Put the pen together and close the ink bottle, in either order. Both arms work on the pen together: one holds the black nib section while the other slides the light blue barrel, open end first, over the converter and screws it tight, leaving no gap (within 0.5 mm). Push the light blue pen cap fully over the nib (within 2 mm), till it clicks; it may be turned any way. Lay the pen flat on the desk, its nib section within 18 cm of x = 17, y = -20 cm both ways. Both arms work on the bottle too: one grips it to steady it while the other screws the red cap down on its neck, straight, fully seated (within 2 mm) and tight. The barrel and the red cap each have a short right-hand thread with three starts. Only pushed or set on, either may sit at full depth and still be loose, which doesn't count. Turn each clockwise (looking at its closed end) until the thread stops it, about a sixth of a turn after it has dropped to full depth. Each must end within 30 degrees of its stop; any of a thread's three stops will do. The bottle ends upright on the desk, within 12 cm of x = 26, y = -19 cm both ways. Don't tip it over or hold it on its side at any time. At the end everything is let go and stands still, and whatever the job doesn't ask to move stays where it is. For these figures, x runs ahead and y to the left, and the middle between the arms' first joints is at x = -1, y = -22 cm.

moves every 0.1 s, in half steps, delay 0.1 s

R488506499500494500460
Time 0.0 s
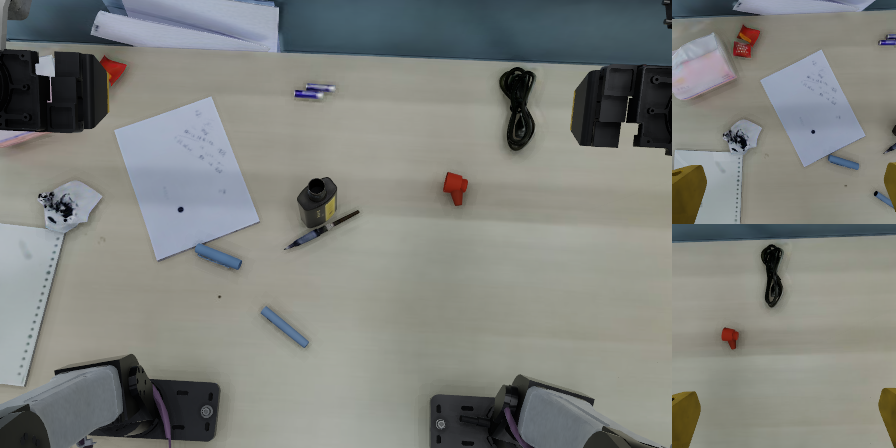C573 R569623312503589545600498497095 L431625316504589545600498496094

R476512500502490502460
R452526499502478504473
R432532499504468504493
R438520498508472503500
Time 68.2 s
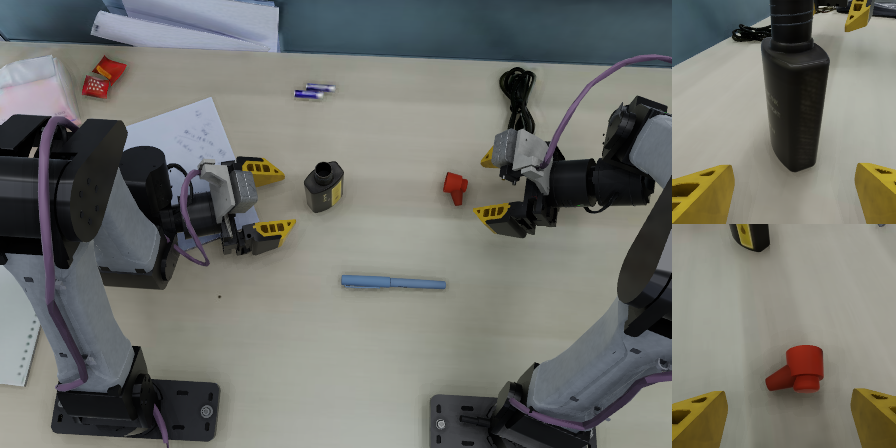C573 R546688319420558516519499598065 L483692315595519526527498404064

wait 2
R496506504 L502500500
R490512505 L504502502
R479524512 L512504503
R472534517502502498500 L521504506
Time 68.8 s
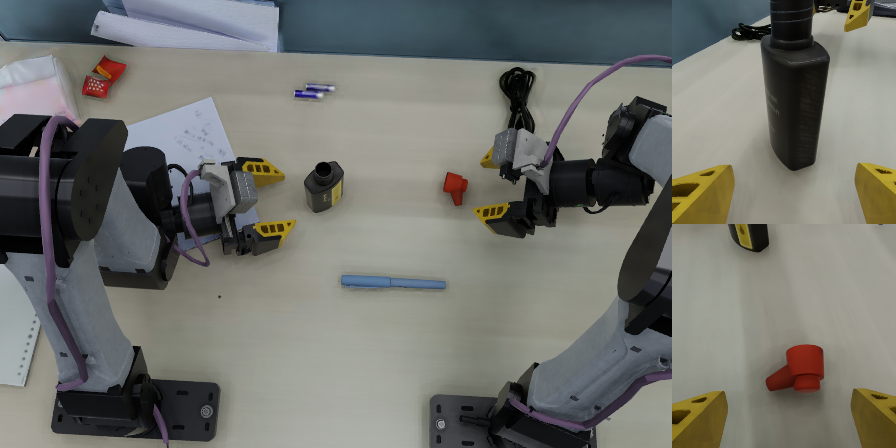C573 R546689319420558516520500598065 L483693315595519526527498404064

R465544513 L525500510
R467548511 L529494513
R477544512 L528490515506498499500
R481538512 L526490516
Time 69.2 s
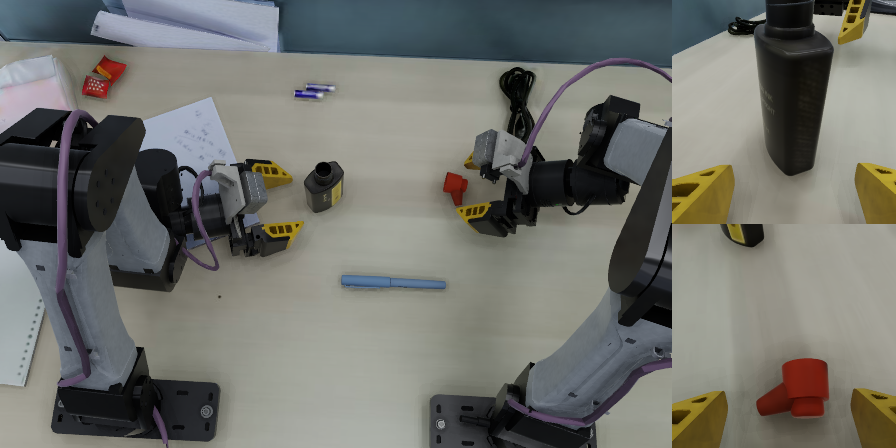C573 R541694321420558516520502598065 L486694315594520526527496404064

R487528507 L525492514
R488520505 L525492514
R492514503 L523492514
R492510501 L521492512
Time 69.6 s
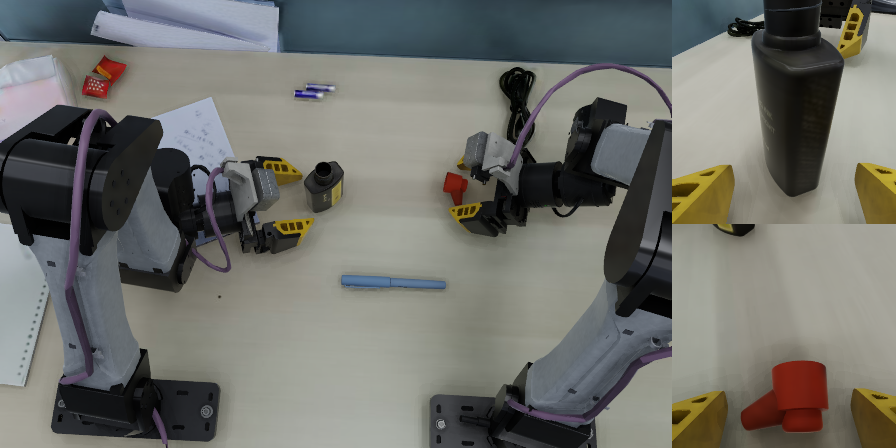C573 R540698322421559517522501598065 L489694316594520526528497404064

R492508497 L515492511
R491508495 L511492509
R491508493502498500493 L509490507
R491508493502498500493 L509490505
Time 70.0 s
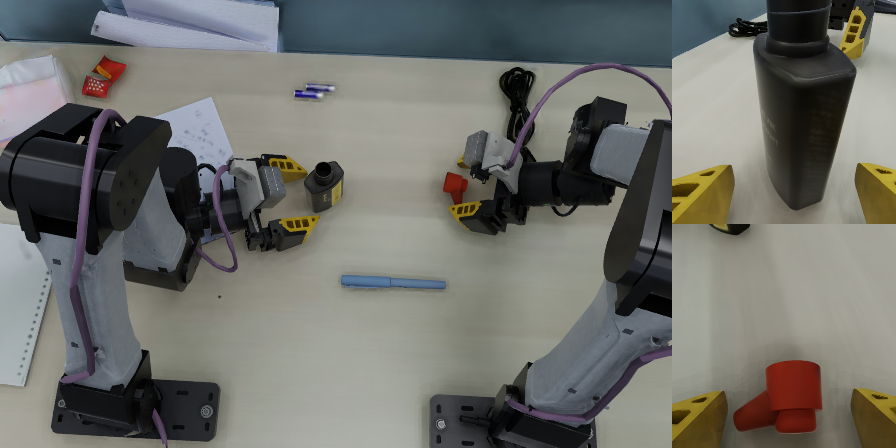C573 R540698322421559518522500598064 L491694317594521527528497404064

R494506497502498500486 L508492503
R498502500502498500486 L508492503
R500500502502500500486 L506492503
R500500500500500500486 L504494502
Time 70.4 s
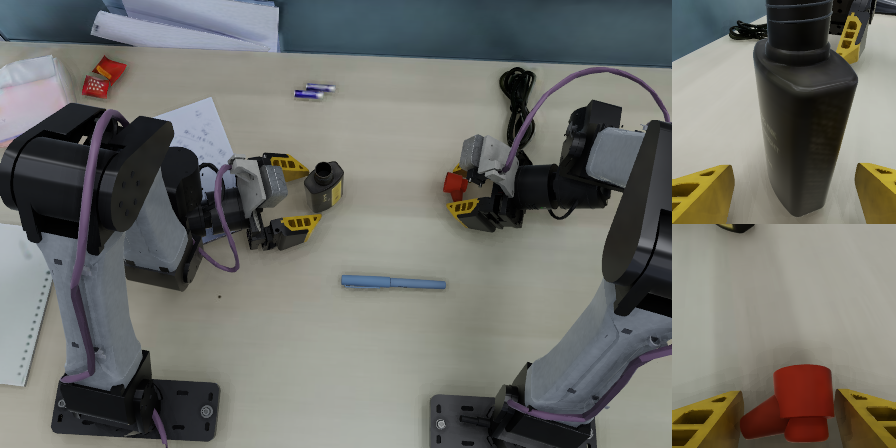C573 R539699322421559517521500598046 L491694318594520527528498404064

R500500500500500500486
R500500498500500500486
R500500498500500500493
R500500498500500500493
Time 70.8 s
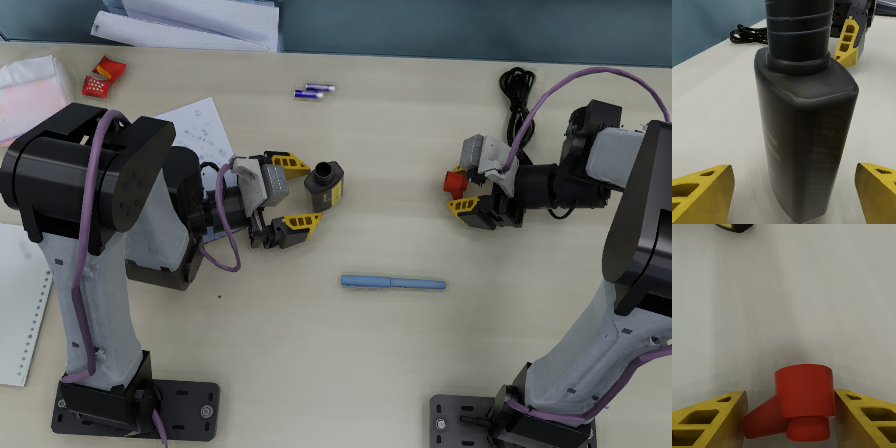C573 R539699322421558518521499598043 L492693318594519527528499404064

R500500500500500500493
hold
R500494500
R500490500
R500472500 L500500500500502500493
R498452500498502498490 L500500500500502500493
R494438501492508497490 L500500500500500500486
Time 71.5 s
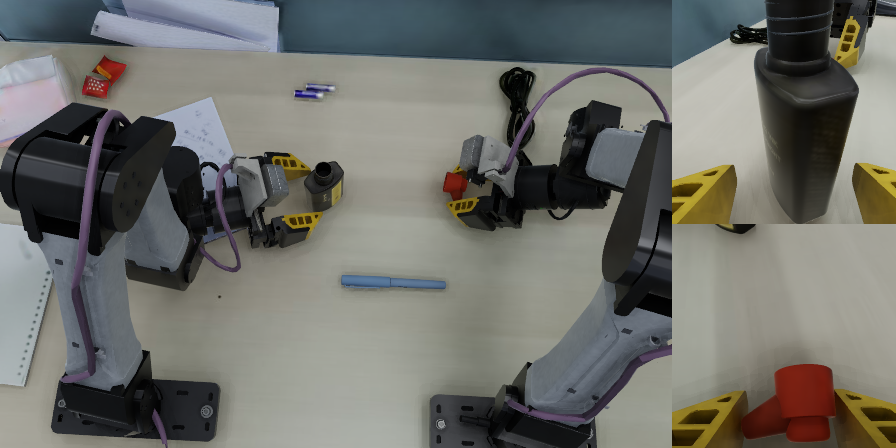C573 R539699321420558517521501598043 L492693318594519527528499404059

R490426505487514495490 L500500500500500500486
R484436506477524492490 L500500500500502500486
R482452504467530491490 L500500500500502500486
R482466502461536488490 L500500500500500500486
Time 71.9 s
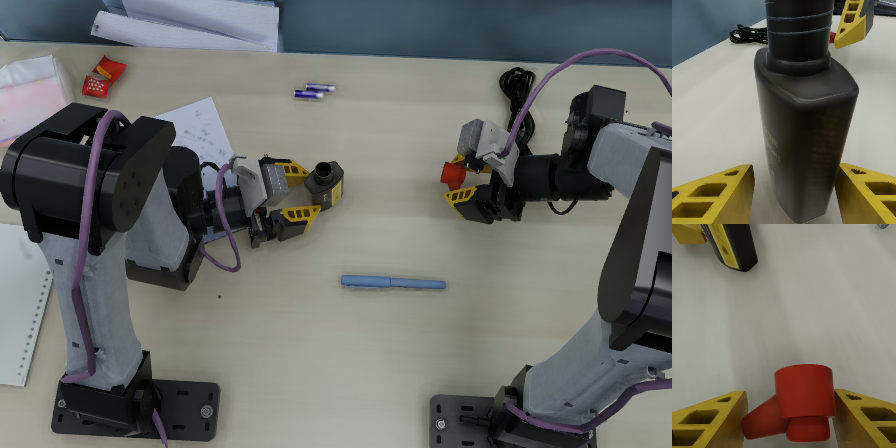C573 R536689322422559518527506596043 L492693318594519527528498404039

R482474502459540488490 L500500500500500500486
R484476504458544486490 L500500500500500500486
R487474507460546484490 L500500500500500500493
R489472511462546484490 L500502500500500500493
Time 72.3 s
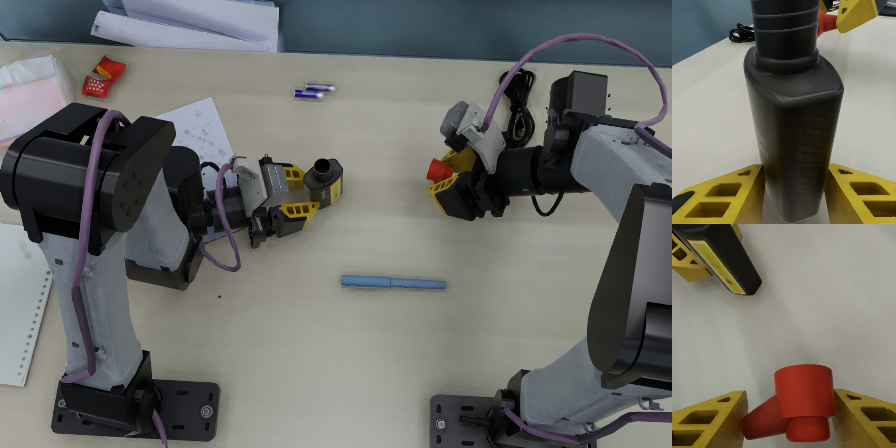C573 R531685320426566516542525587043 L492694318594520527528498404030

R489470511464546483490 L500504500500500500493
R489468513464546485490
R488462517466546485490 L500504500
R488456521468546485490
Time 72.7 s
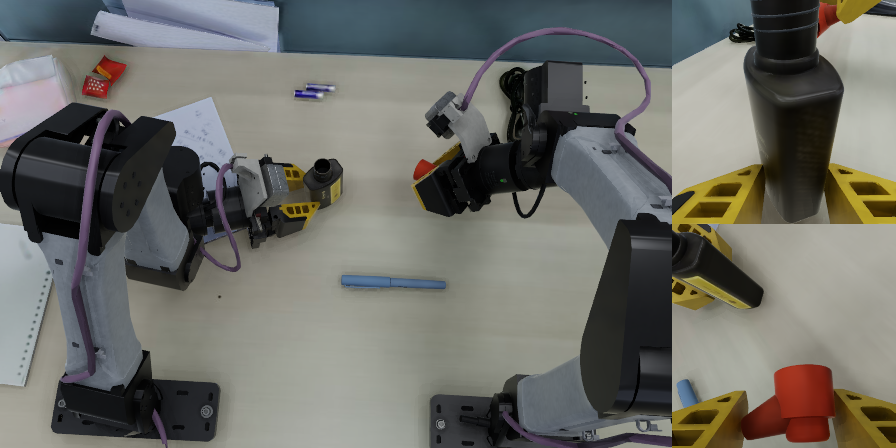C573 R526683319433573514558540571043 L492694318594520527528498404030

R486454521470546485490
R486454519469548487490
R486454517469548487490
R486452517469546487490
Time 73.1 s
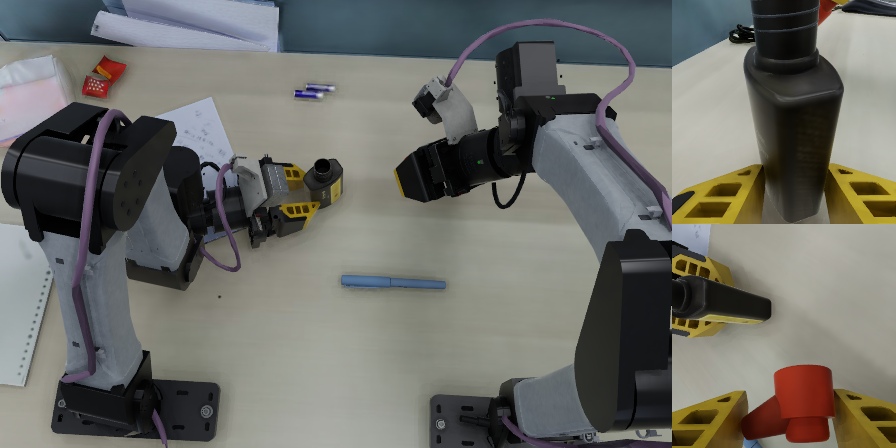C573 R522679319439578510572550549043 L492694318594519527528499404030

R485452516471546487490
R485454514471546487490
R485462512469544487490
R485468512467544487490
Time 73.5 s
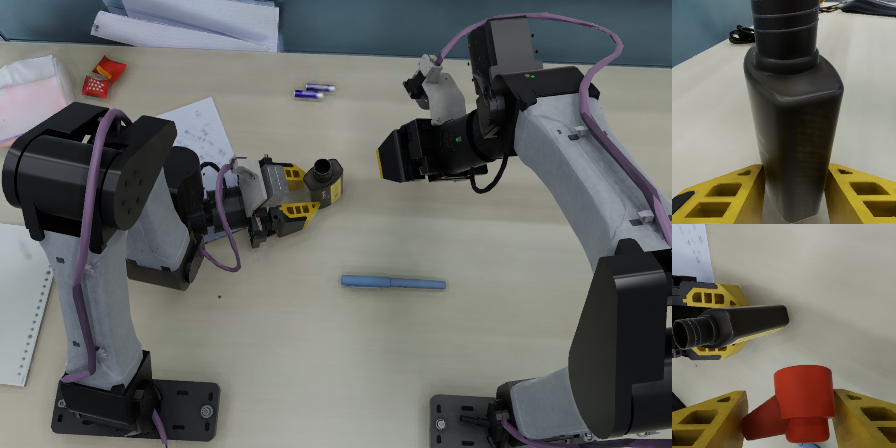C573 R517674319443582507581554525043 L492694318594519527528499404030

R483474514466544485490
R483482512464544485490
R483484510464544485490
R483484510465544487490
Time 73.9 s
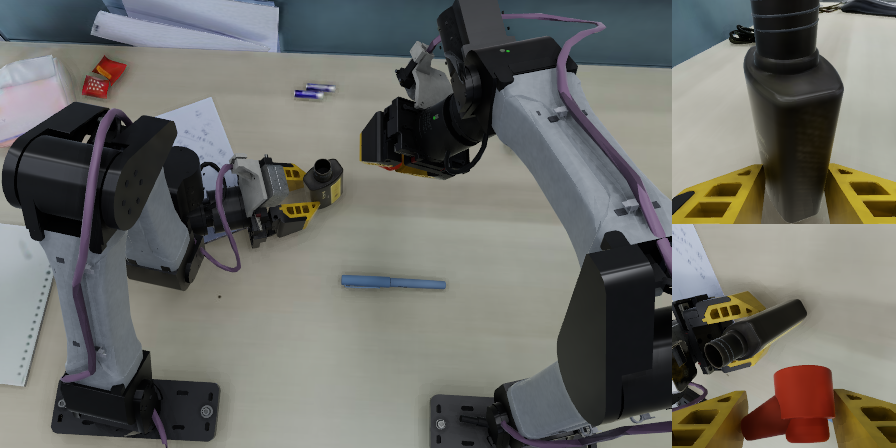C573 R512670319447585500585553499043 L492694318594519527528499404030

R483482512467544487490
R483482510467542487490
R481482510466542485490
R481482510464542485490
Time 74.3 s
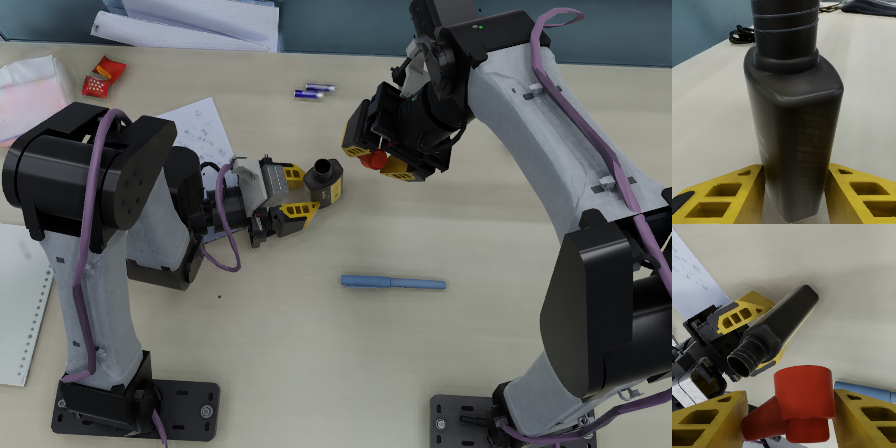C573 R507669319450586492584547473043 L492694318594519527528499404030

R481484508464542485490
R480484506464542485490
R480484504465542487490
R476480504465540487490
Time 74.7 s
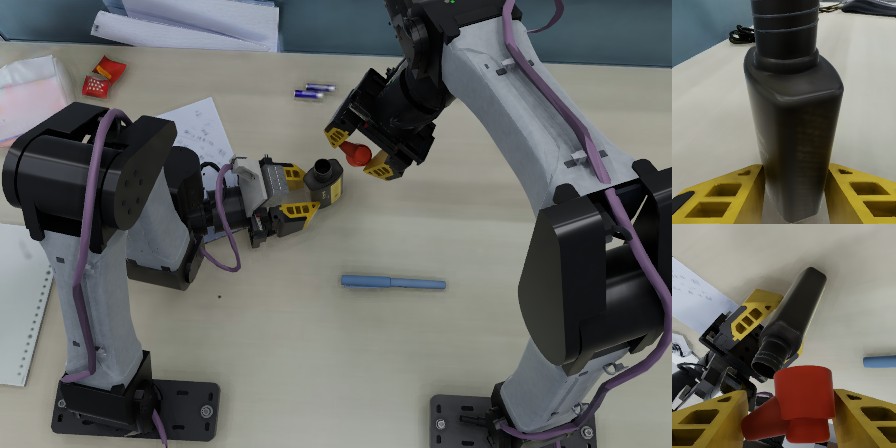C573 R503667320452586485579535449043 L492694318594519527528499404030

R476480502463540490490
R474480503463540490490
R476482498463540490490
R478484498463540490490
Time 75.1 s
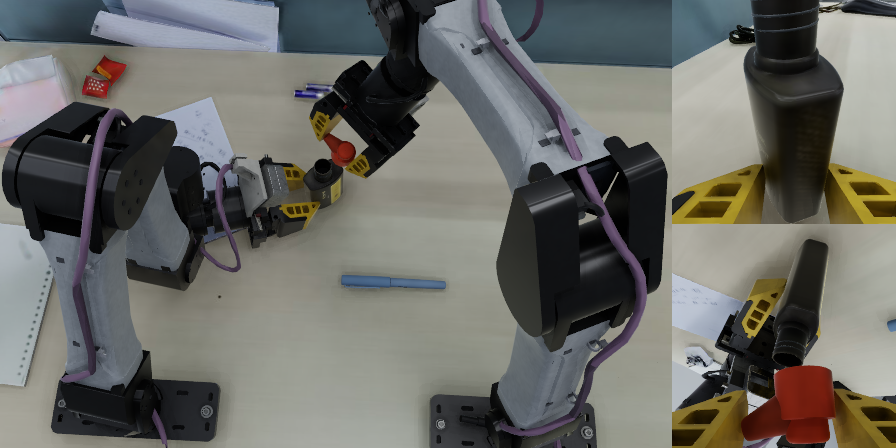C573 R498665320451584477568521430043 L492694318594519527528499404030

R480486500465538489490
R486488501475528490490
R492496503483520492490
R494502501487514491490
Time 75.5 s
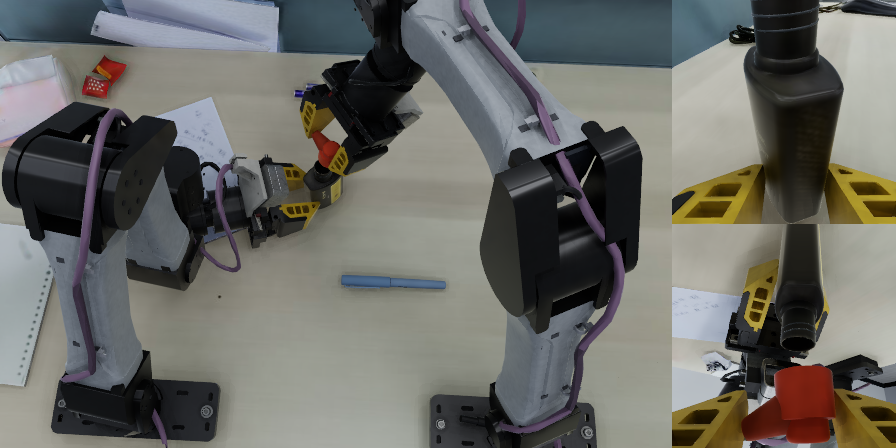C573 R494665320450582471557506418043 L492694318594519527528499404030

R496506504491512493490
R497510506495508494490
R499510506500506496490
R501508508
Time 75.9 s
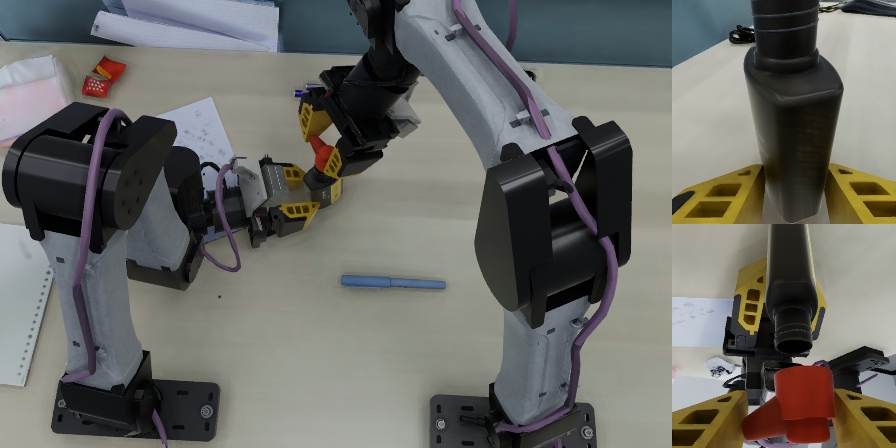C573 R493666319450581469552500415043 L492694318594519527528499404030

R503508506
R503504506
R503504506
R503504506
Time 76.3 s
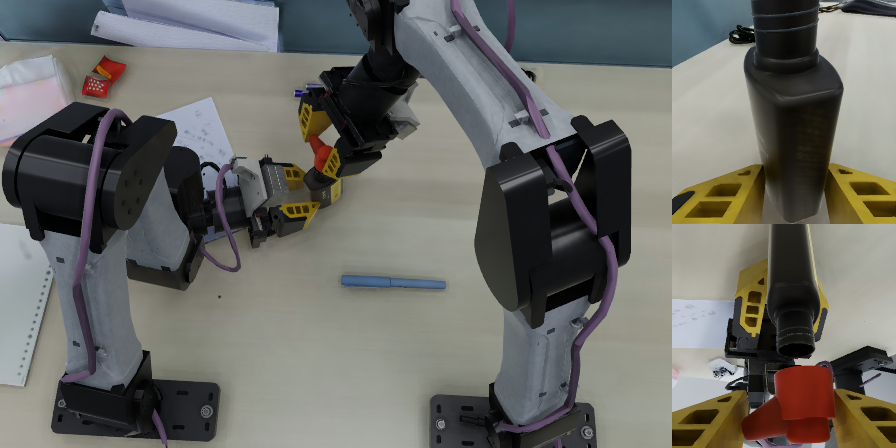C573 R493666319449581469551499414043 L492694318594519527528499404030

R503502506
R503502506
R504502504
R504502504
R504502504
hold
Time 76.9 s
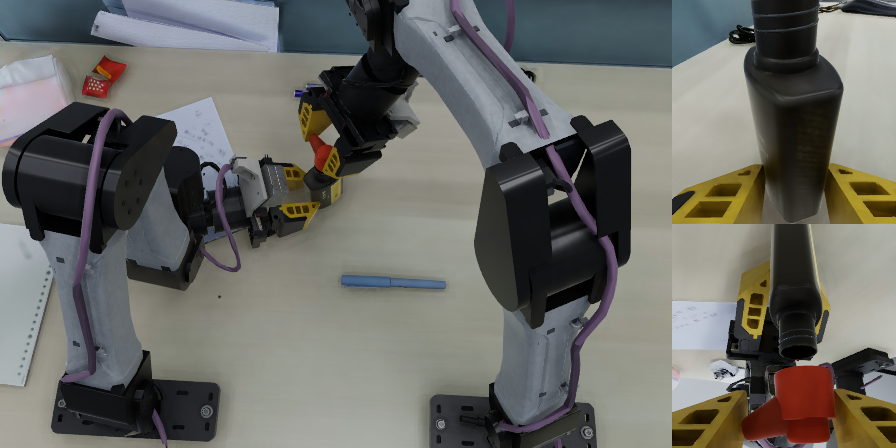C573 R493667320450581470551499414043 L492694318594519527528499404030

hold
hold
hold
hold
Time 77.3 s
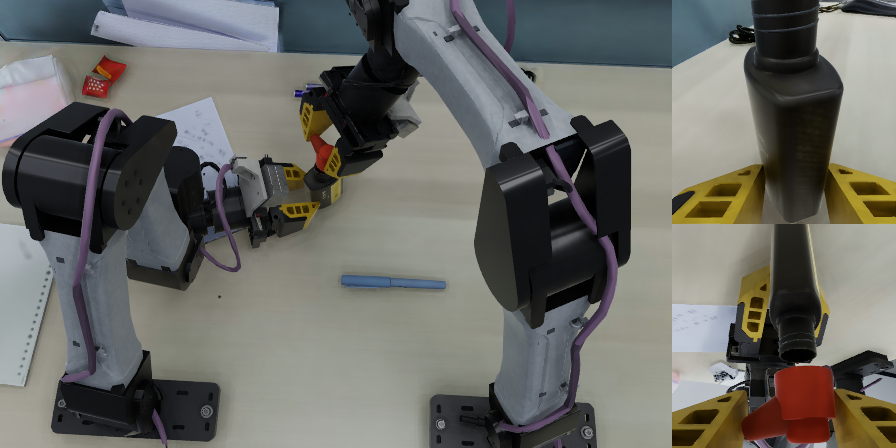C573 R493667320451582470551499414043 L492694318594519527528499404030

R496500500
R492500499498500500490
R490504499496500500490
R488506497
R490510499
R492510501
R494514503
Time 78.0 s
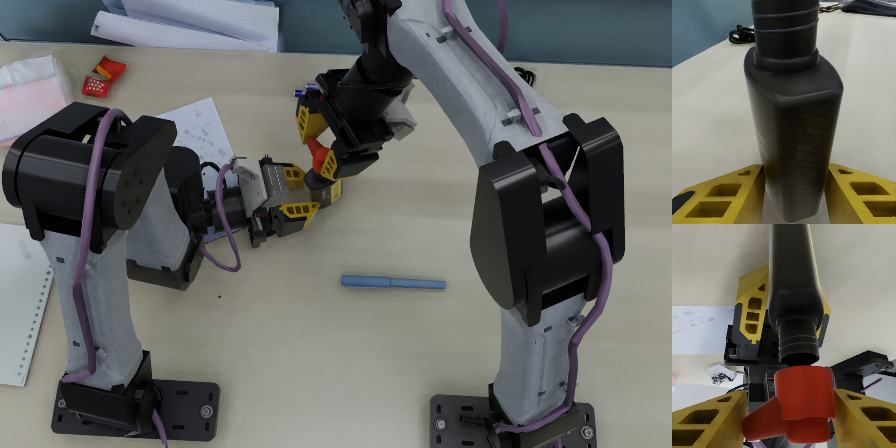C573 R492668320451582469551498414043 L492694318594519527528499404030

R496518500
R498524498
R499528494494500501490
R500524496
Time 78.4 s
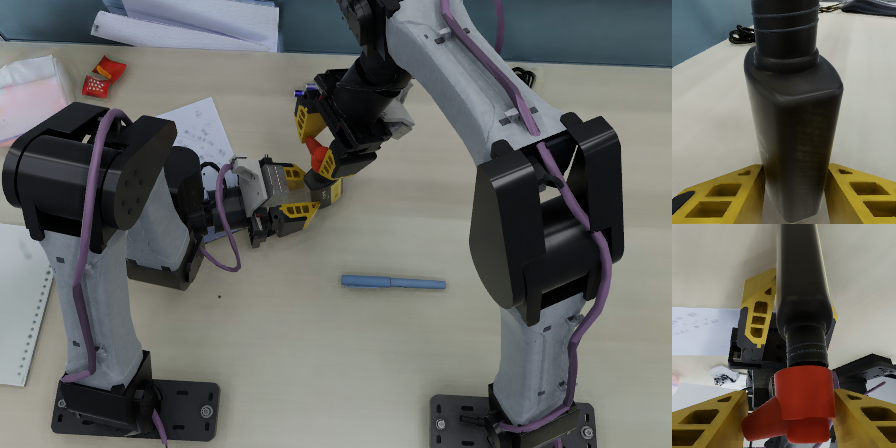C573 R492669320451582470551499414043 L492694318594519527528499404030

R498524500
R498524500
R498520500
R498522500
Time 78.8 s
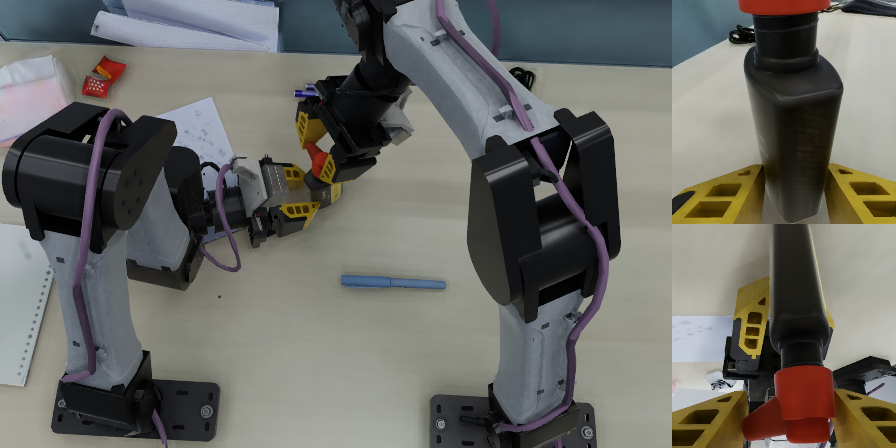C573 R492672320451582469551497414043 L492694318594519527528499404030

R498524500
R498522500
R498520500
R498518500
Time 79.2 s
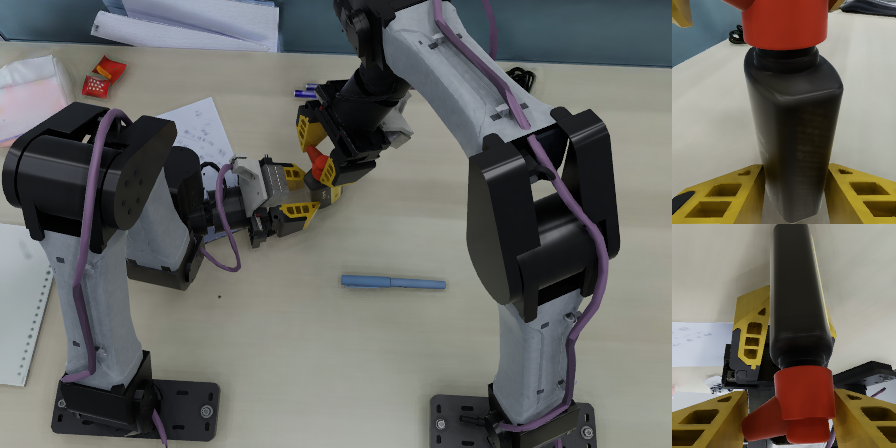C573 R492674320451582469551497414043 L492694318594519527528499404030

R498514500
R498512500
R498512500
R498512500
R498512500
R498510500
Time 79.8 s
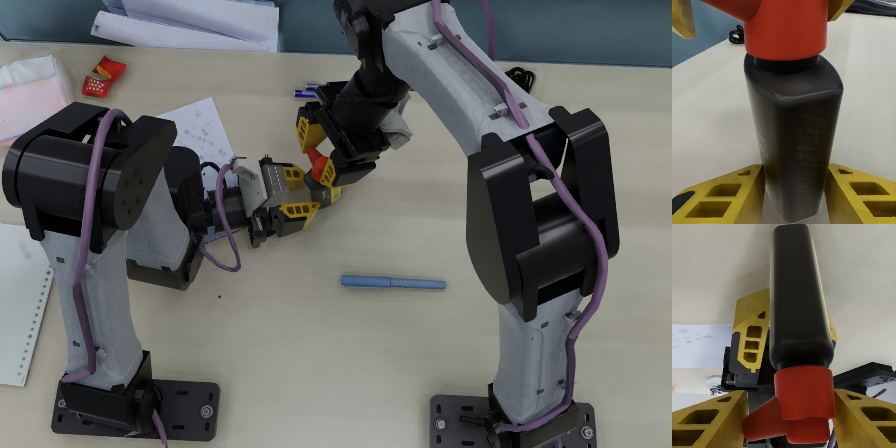C573 R492675320451581469551497414043 L492694318594519527528499404030

R500500500
hold
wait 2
R500500502500500500516
R500500502500500500516
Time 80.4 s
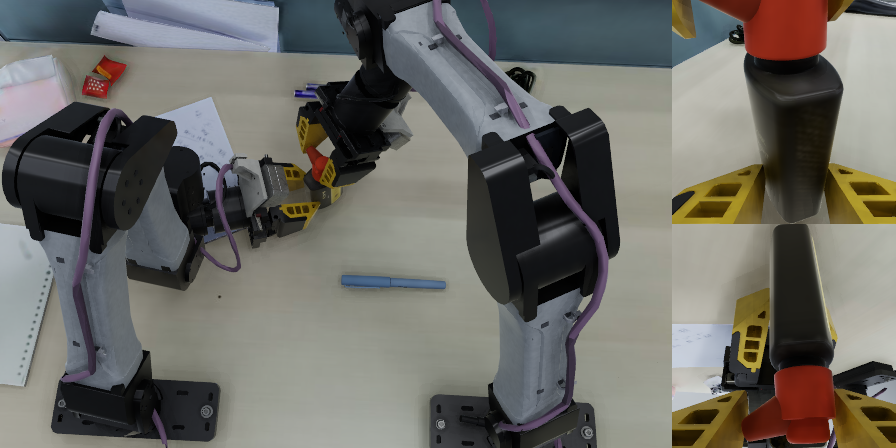C573 R492675320451581469551497414045 L492694318594519527528499404030

R500500500500500500511
hold
R500494500
R500494498
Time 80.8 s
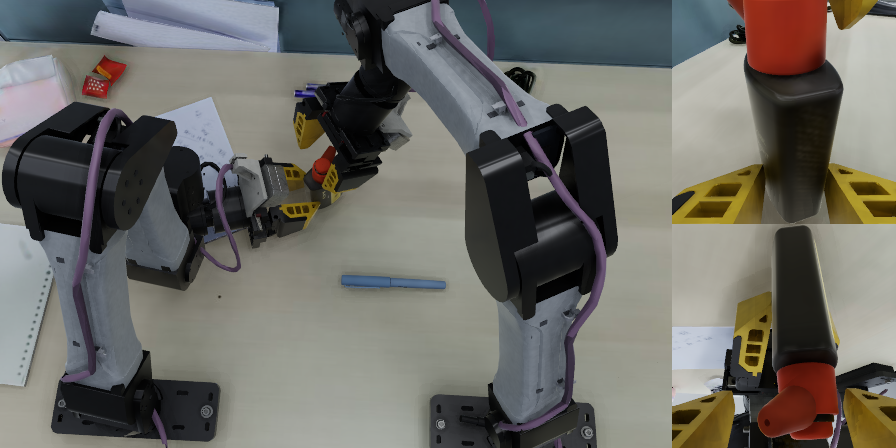C573 R492676320451581468551497414058 L492694318594519527528499404030

R502494500
R502494500
R506484499503500494500
R508476501507500489500
R512470503516500476500
R516468502523500466500
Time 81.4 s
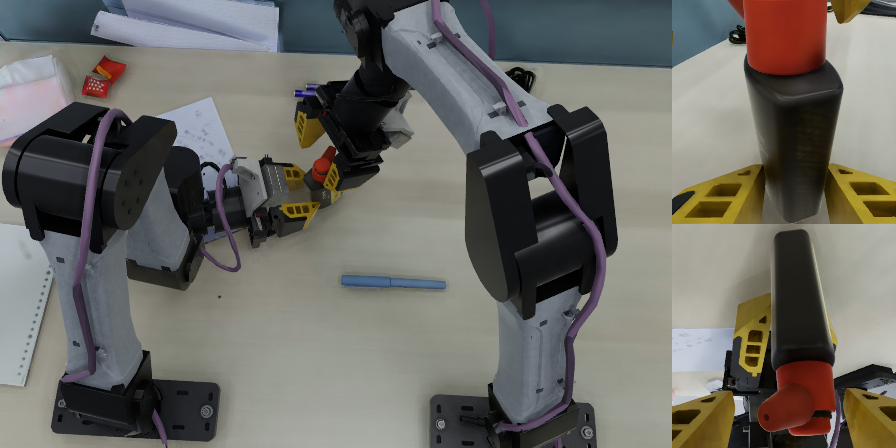C573 R492675320453583469551497414058 L492694318594519527528499404030

R514466501528500459500
R514460501532500457500
R516458502534502456500
R518460502534504456500
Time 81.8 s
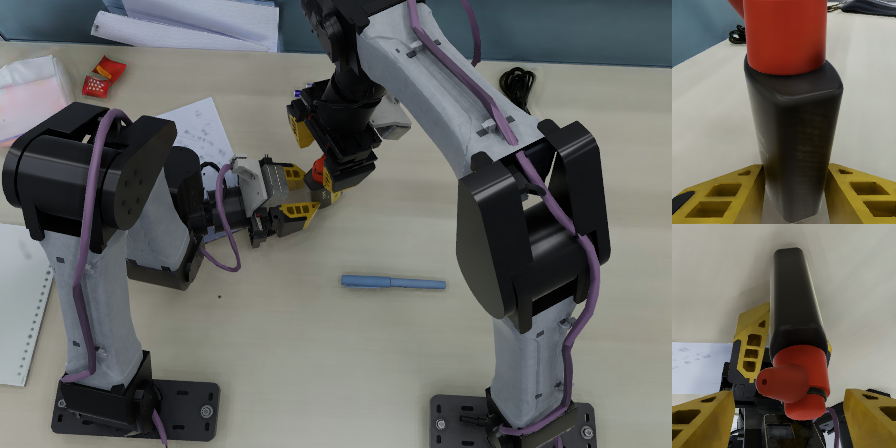C573 R492673319470593477553496415058 L492694318594519527528499404030

R518464502532506457500
R519464504532506457500
R517466504528506463500
R519468504525506469500
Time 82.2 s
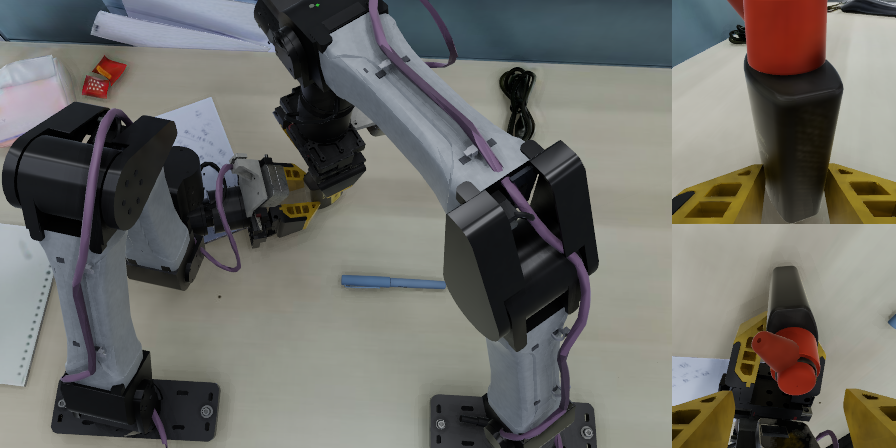C573 R492671318489599489553496416058 L492694318594519527528499404030

R521474506518506480500
R519476508515506486500
R515476509511504493500
R511476507510504495500
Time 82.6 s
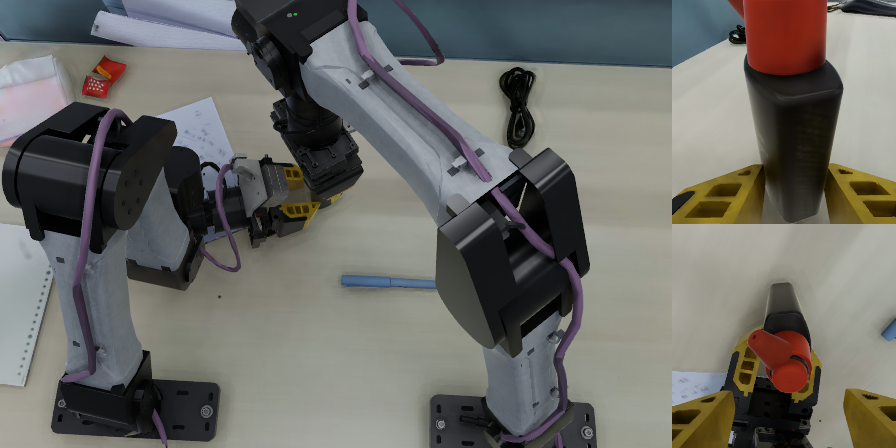C573 R493670318499600494552496415058 L492694318594519527528499404030

R509476505510502497500
R507476505510502499500
R504478504508502499500
R502482502506500499500
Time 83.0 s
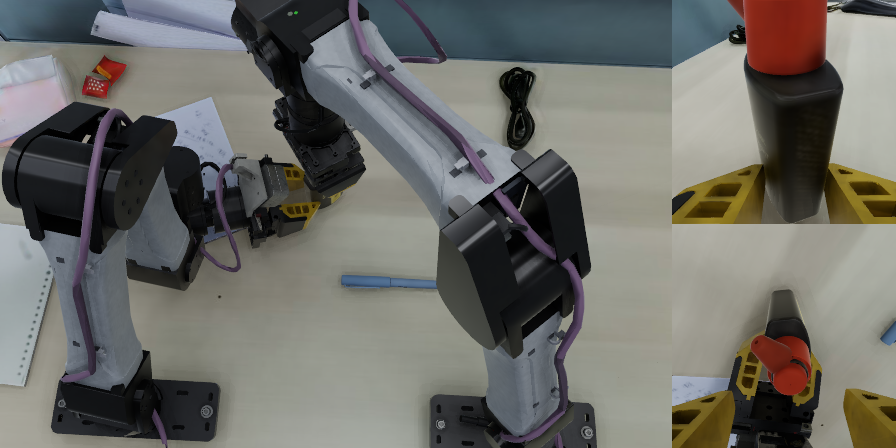C573 R494669319500600497551497414058 L492694318594519527528499404030

R500490502
hold
hold
hold
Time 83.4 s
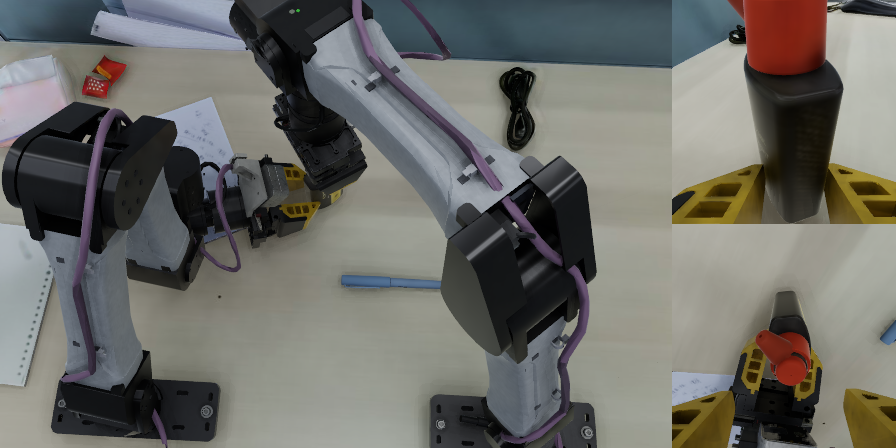C573 R494667319500600499551499414058 L492694318594519527528499404030

R500502500500468500484
R500502500500434500484
R500502500500406500492
R500502500498392500500
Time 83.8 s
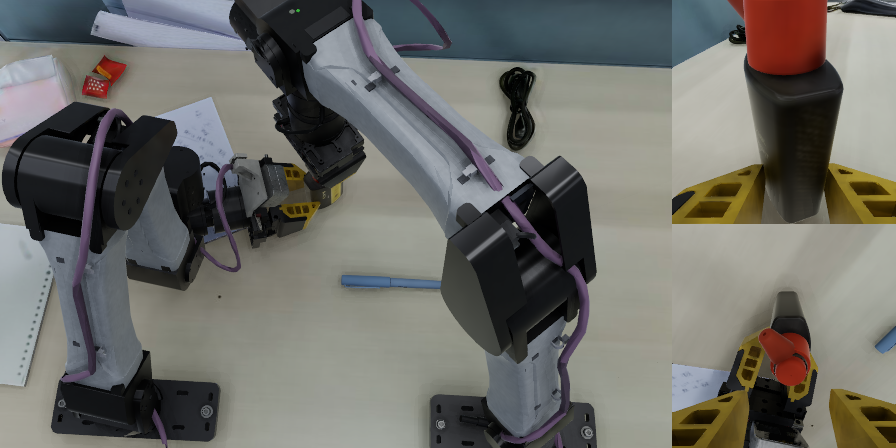C573 R494667319501600499563499423043 L492694318594519527528499404030

R498516498497416510500
R495530494496446519500
R496542496494470521500
R496544500496484519500
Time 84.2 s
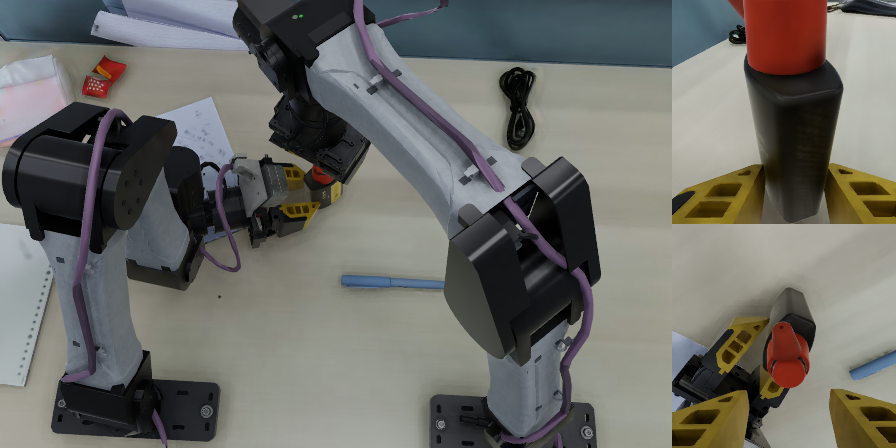C573 R494669317499600497587500451043 L492694318594519527528499404030

R491538509500490518500
R489526509501494514500
R489516509501496512500
R493512509503496510500
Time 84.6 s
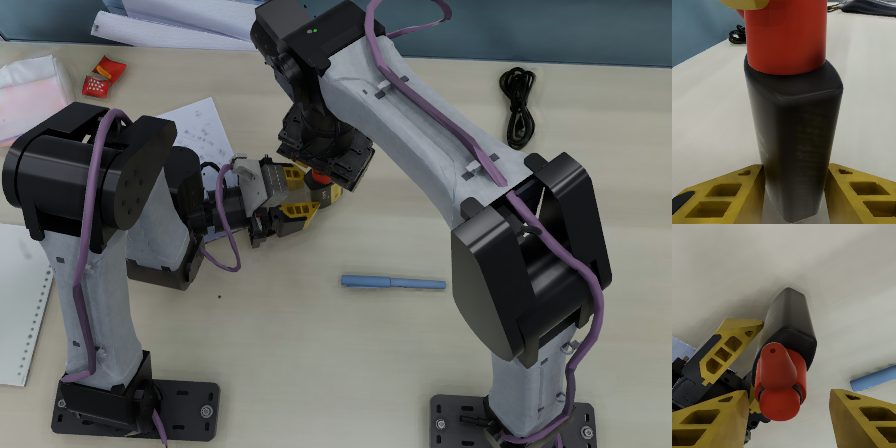C573 R495674317495600495589503454043 L492694318594519527528499404030

R496512504501498508500
R498512502499498506500
R498508504
R498508504
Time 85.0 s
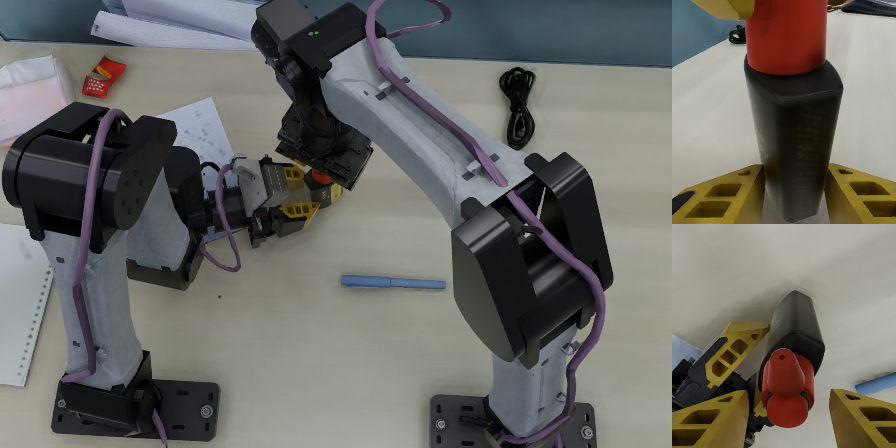C573 R494674318493600496589504455043 L492694318594519527528499404030

R498508504500498502490
R498508502502498500490
R498508502502498498494
R500508500
R502506500
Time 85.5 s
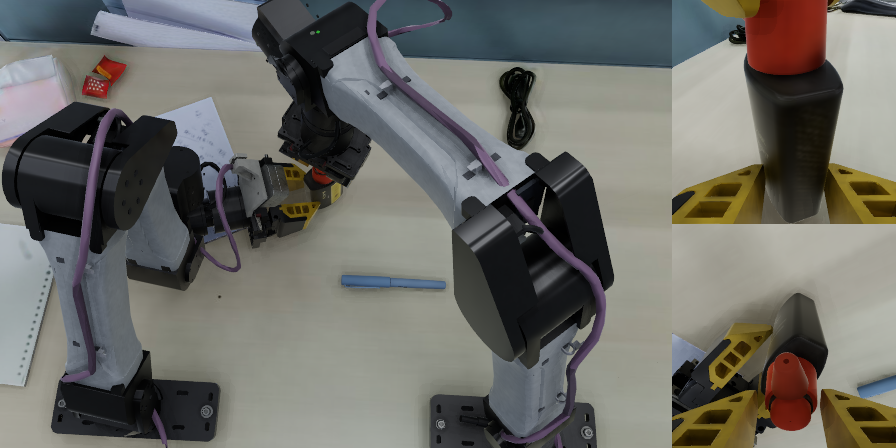C573 R494674319493600497589505455033 L492694318594519527528499404030

R502506500
R502506500500498496467
R502506500500500496467
R500506500500500498472
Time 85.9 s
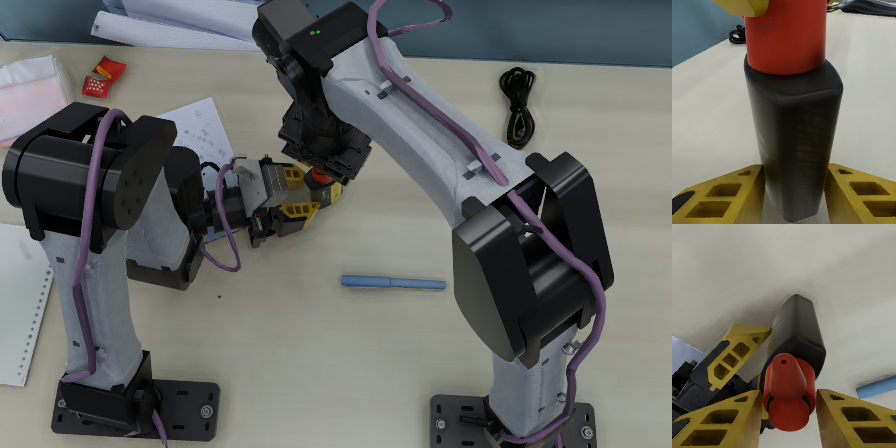C573 R494674319493600497589505455028 L492694318594519527528499404030

R500506500500500498473
R500506500500500498473
R502506502
R504506502500500496490
R502512502501500492490
R502518502501500490490
R502524500503500488490
R502526500501500488490
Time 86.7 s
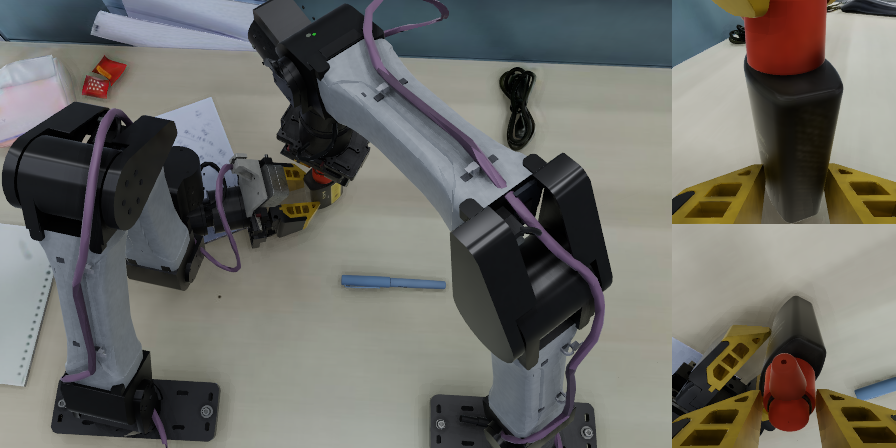C573 R494674319495600499590504456028 L492694318594519527528499404030

R502524500499528490490
R504524500495554490490
R504524498495574492490
R504524500495586494490
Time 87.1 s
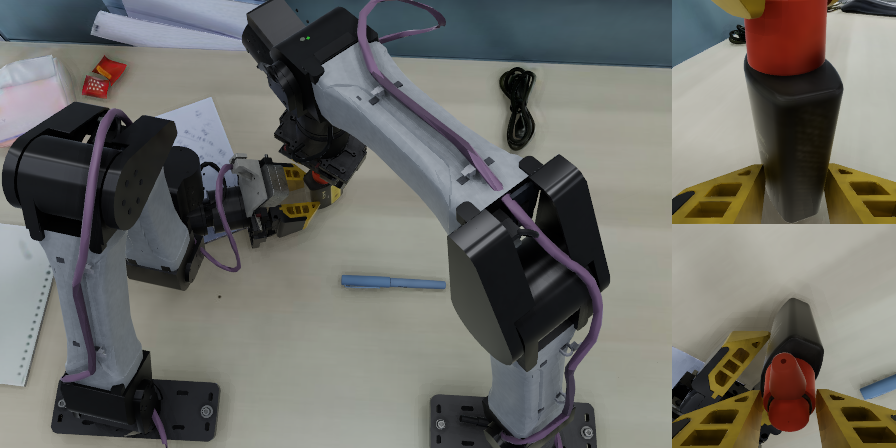C573 R494674319497600500584502446028 L492694318594519527528499404030

R504524500495592494490
R504524500494596497490
R504524500494598497490
R502524498494600497490
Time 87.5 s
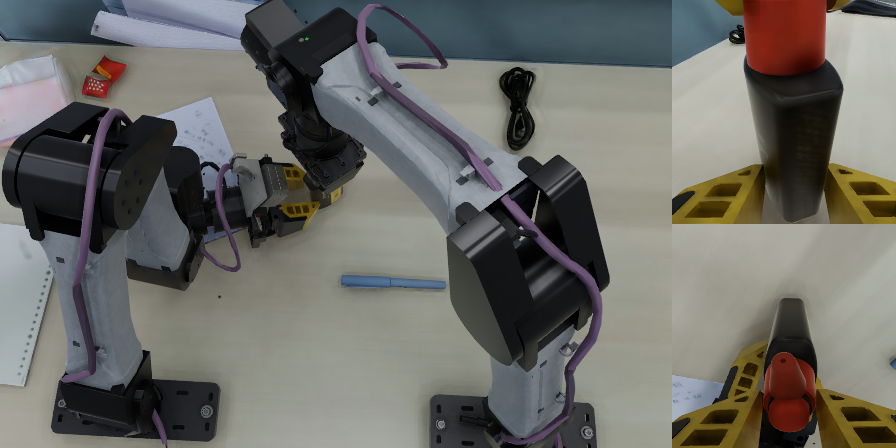C573 R494674319498600501557502418028 L492694318594519527528498404030

R500500500500500500490
R500500500500500500490
R498500500500494500490
hold
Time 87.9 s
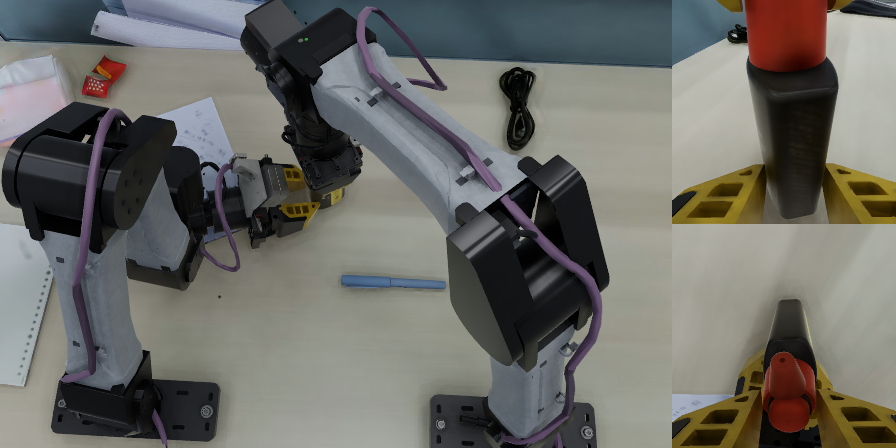C573 R495674319499600501543502410028 L492694318595519526527498404029

hold
L500500500502500500529
L498500500502500500529
L500492502506502499518
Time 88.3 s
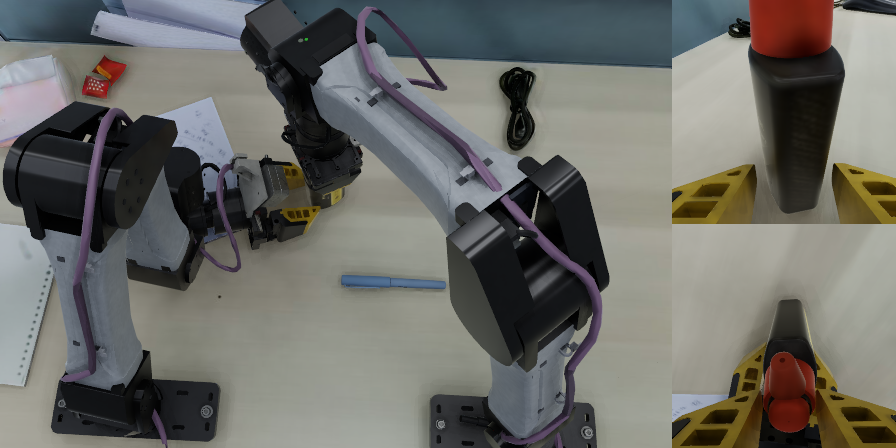C573 R495674319499600501543502410028 L492695317594521527528496404048

L500482504510502497500
L494480503508502497500
L488480499508502497500
R498500502500500502516 L473474493508502497500
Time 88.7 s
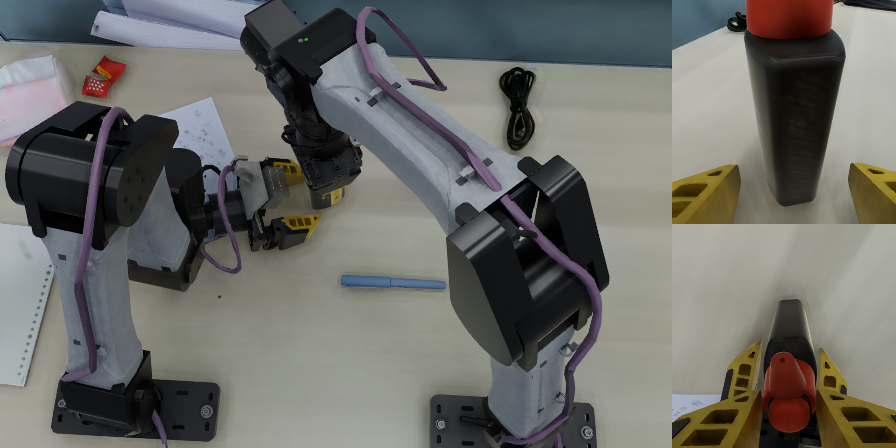C573 R495674319499600501543502410028 L491696317594522527529496404057

R498502502500500502516 L457470488508504497500
R498502500500500502514 L448460487508504495500
L450450485510508495500
R504494496 L468454483510510495500
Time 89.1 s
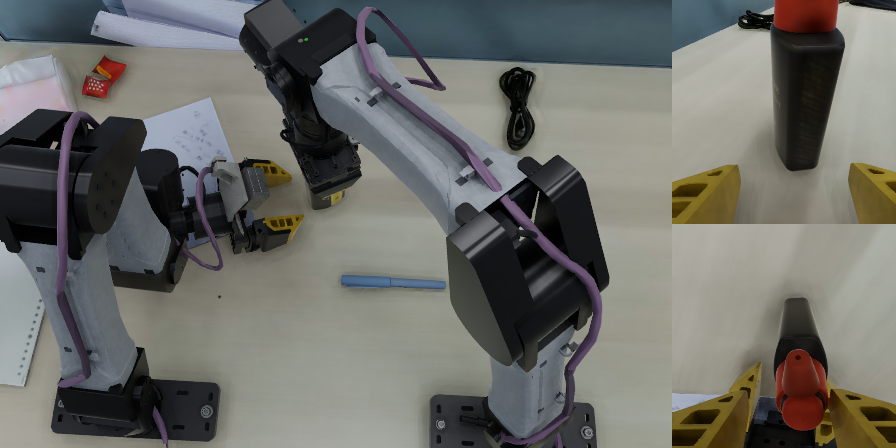C573 R494674320498600503543503410042 L484694316593522530532495405057

R503486494 L480462482508512495500
R508462495 L494478482506510495500
R510442495 L499484486504508496500
R508444495 L499482492506508495500
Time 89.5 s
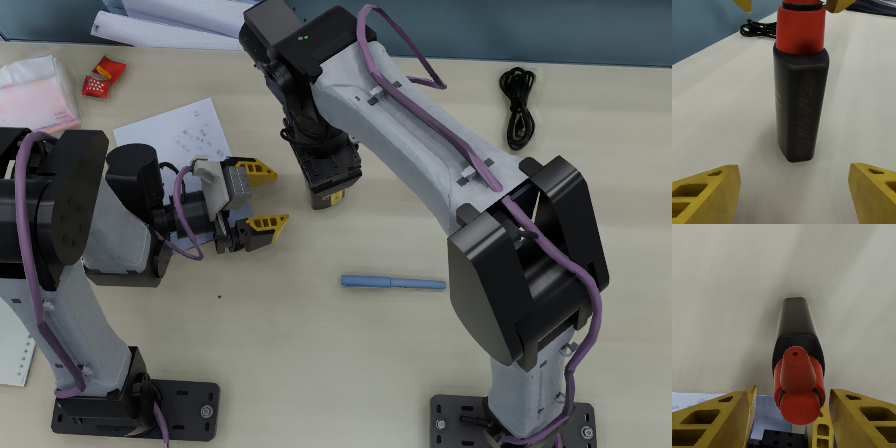C573 R494672320498600503543503410042 L481691315593522529530495405057

R517450492 L500478498510506495500
R525458487494498497500 L500476500512506495500
R525456487 L500474502512506495500
R523458492 L500476502512504497500
